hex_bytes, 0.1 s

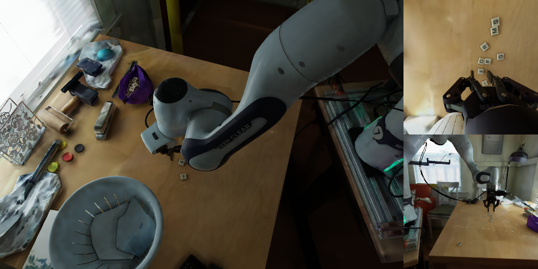R -73 790 375, -2 100 2, 98 3 -21, 45. Camera 821, 0 86 50, 100 0 0

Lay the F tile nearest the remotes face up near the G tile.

8027F98008008008007C1
